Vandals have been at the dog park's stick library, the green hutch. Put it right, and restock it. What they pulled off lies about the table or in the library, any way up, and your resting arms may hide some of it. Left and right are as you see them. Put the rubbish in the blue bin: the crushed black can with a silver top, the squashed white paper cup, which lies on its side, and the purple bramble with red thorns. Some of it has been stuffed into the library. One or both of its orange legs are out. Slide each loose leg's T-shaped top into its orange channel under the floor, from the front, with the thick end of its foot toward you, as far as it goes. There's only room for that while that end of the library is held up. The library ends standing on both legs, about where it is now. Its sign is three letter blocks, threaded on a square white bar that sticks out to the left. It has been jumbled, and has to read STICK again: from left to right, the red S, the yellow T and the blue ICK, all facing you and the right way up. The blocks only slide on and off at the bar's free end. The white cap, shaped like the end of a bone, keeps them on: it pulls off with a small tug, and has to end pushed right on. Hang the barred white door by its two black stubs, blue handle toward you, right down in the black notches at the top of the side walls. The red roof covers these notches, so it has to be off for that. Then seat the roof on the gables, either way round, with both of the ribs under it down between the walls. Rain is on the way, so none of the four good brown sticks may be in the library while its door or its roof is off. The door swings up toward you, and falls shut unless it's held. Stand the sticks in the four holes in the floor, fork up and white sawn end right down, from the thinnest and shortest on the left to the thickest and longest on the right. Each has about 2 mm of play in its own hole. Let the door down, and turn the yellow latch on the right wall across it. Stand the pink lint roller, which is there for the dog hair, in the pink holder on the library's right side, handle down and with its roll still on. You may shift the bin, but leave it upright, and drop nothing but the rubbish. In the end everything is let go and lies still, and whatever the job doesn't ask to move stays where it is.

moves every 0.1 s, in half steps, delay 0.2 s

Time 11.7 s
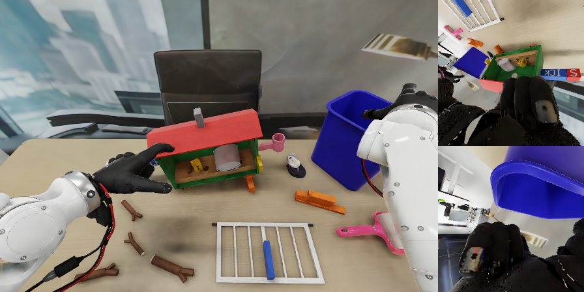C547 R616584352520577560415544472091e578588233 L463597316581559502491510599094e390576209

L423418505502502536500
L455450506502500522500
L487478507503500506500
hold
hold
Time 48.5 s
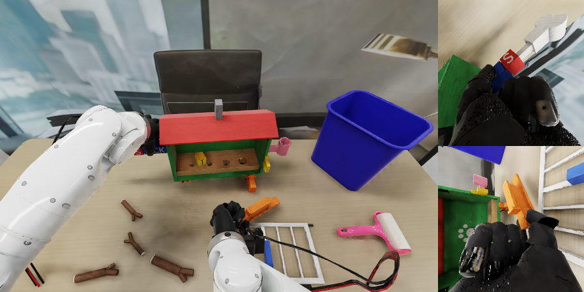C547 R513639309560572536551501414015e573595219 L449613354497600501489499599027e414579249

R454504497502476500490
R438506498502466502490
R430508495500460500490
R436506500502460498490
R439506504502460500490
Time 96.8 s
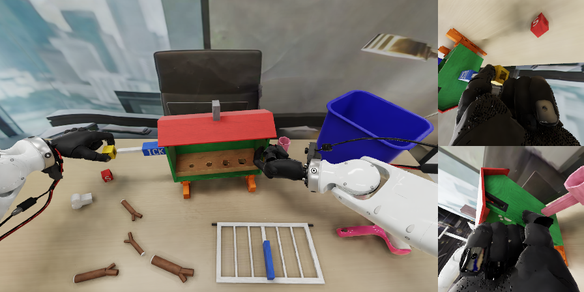C547 R535614352490525596600500510005e600564243 L418615351570571507491500600026e398577235

L514502501
L514502499
L516502500
L516502500
L512502499
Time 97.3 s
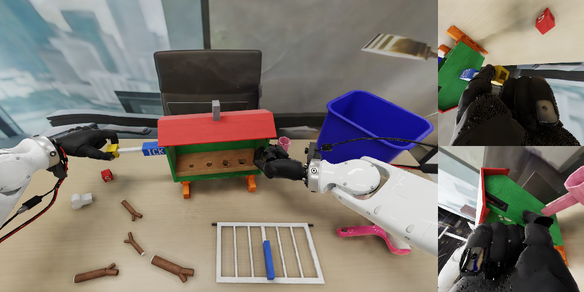C547 R535614352490525596600500510005e600564243 L421614352570571507490500600026e399578235

L506500499
L504500498
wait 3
L520500502
L536500504
L546500504
L540500504
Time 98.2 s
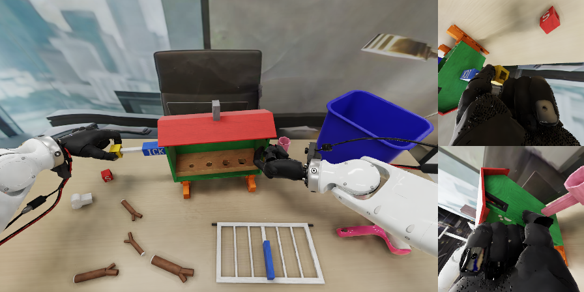C547 R535614352490525596600500510005e600564243 L425615352570571507491500600026e400579235

L524500502500502500514
L508500499500502500511
L498500500500500500507
hold
hold
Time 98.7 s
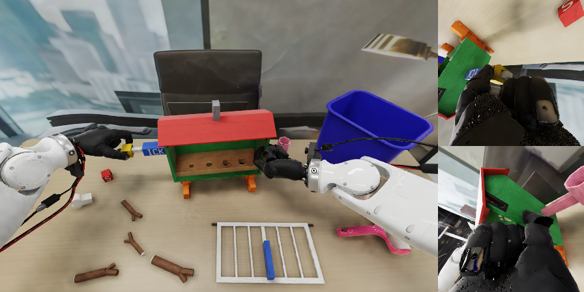C547 R535614352490525596600500510005e600564243 L431614352571571506492500600030e402580235

hold
L498502500498500500515
L498502500498500500515
L498500502500500502507
hold
hold
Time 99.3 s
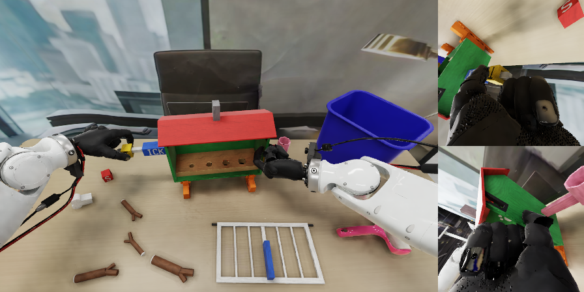C547 R535614352490525596600500510005e600564243 L430615352571571506492500600043e401580235

hold
L488480499
L476462498
L468448501
L468450501
L466454517499494506500
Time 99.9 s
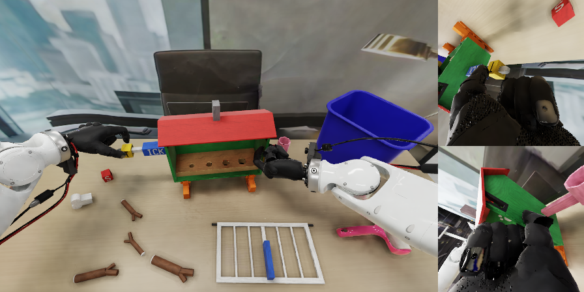C547 R535614352490525596600500510005e600564243 L427609352570571505492501600043e400578236

L463458533497488514500
L464458541496486518500
L464460541496486518500
L482474524499492510500
L497490510
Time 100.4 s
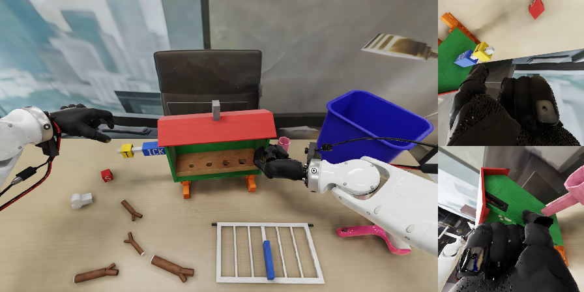C547 R535614352490525596600500510005e600564243 L417599359561579509482502598043e398574240

hold
hold
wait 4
L492520499498496504500e502504498
L470574499491484513500e509514493
L449638491484472525500e517526488
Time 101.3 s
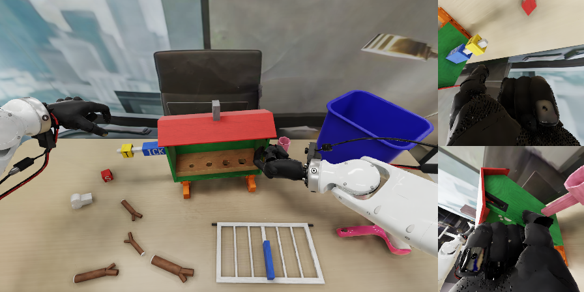C547 R535614352490525596600500510005e600564243 L416599361559580511480502598043e399573241

L436672476482466536500e522534480
L433666463486470541500e522536476
L446634460490478537500e520530480
L467584471494488523500e513518487
L491536485497496508500e505508494
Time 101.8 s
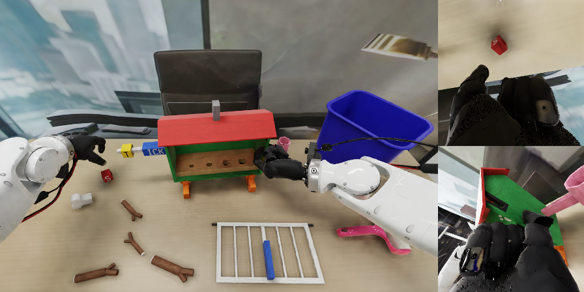C547 R535614352490525596600500510005e600564243 L399634356526596514454500589043e402579238

L496508496
hold
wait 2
L504522500498498500510
L508542501498498500510
L512550501
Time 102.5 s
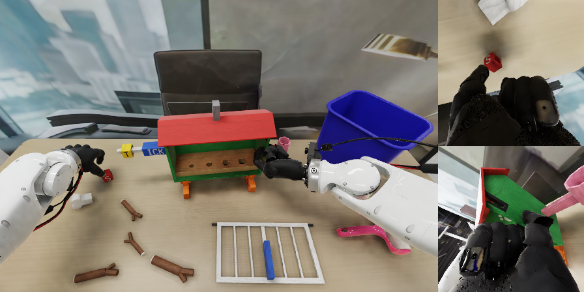C547 R535614352490525596600500510005e600564243 L398640354523597513452500587048e405581237

L508546503
L506532503500500500486
L506520503500500500486
L502508502500500500460
L502502502500500500462
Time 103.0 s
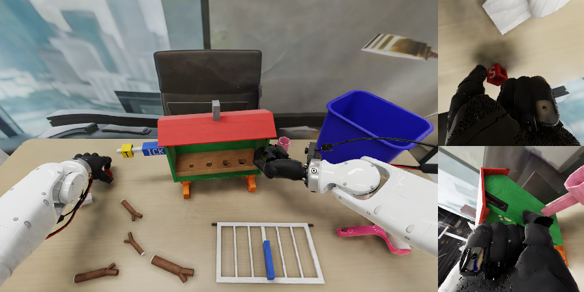C547 R535614352490525596600500510005e600564243 L400650354523597513451500587041e408582239

L500500500500500500478
L500500500500500500479
L500500500500500500479
L500478500
L500454500
L498440504
L498442502
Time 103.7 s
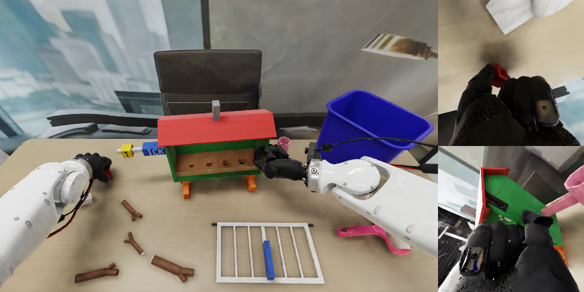C547 R535614352490525596600500510005e600564243 L400646354523597512452501587026e407582239

L498466500
L498488500
hold
hold
hold
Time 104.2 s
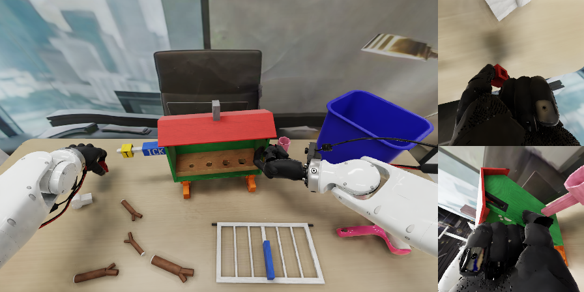C547 R535614352490525596600500510005e600564243 L400639355523597513452500587026e404580237

L520468496500516500490
L545436490500532500490
L553418493502536500490
L553420491500538500490
L553420491500538500490
L551416493502536500490
L530450497502522500490
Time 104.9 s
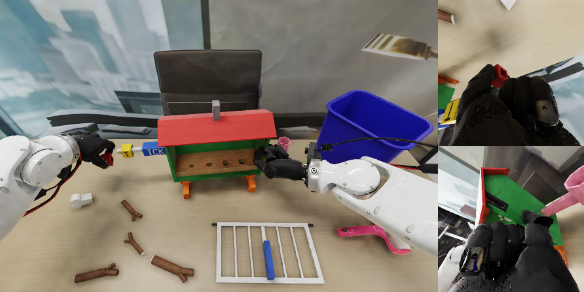C547 R535614352490525596600500510005e600564243 L413621352526596503482502598026e399577235

L506482503502506500490
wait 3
L506500501
L510500501
L516500502
L518502502
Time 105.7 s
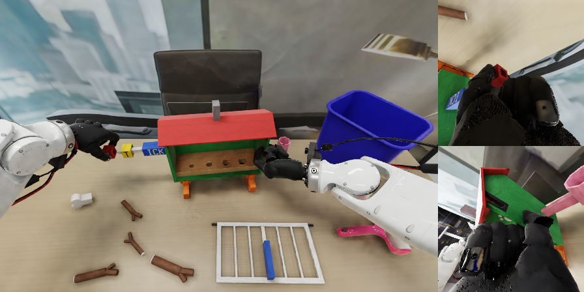C547 R535614352490525596600500510005e600564243 L418615351527596502491501600026e397575236

L514500501
L514500501
L516500502
L516500502
L508500501
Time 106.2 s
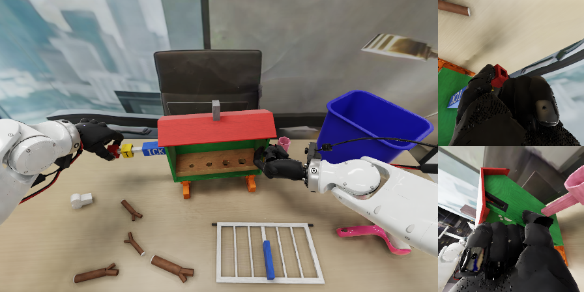C547 R535614352490525596600500510005e600564243 L421615351527596501491501600026e398576237

L504500500
L504500500
L504500500
L504500500
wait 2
L516500502
L530500503
L536498504
L532498503
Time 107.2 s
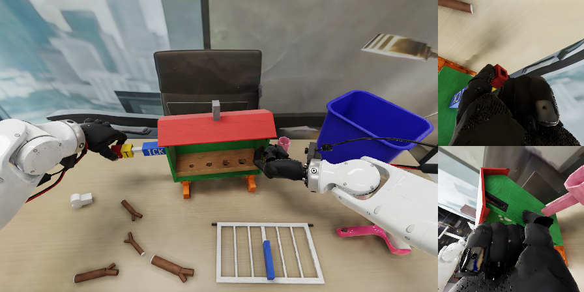C547 R535614352490525596600500510005e600564243 L425615352527596501491501600026e399577237

L532498503
L530500503
L516500502498500500514
L502500500498500500511
L502500500500500500507
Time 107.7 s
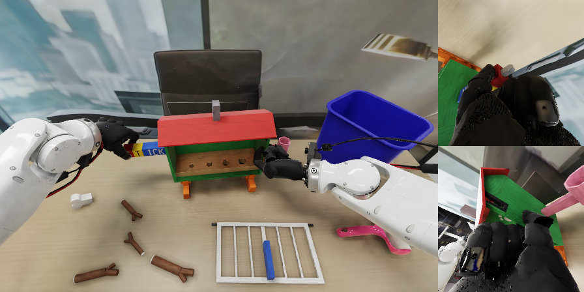C547 R535614352490525596600500510005e600564243 L432615352527596501491502600026e402578239

hold
L496502500
L494504499
L494504499500498500515
L496502500500498500515
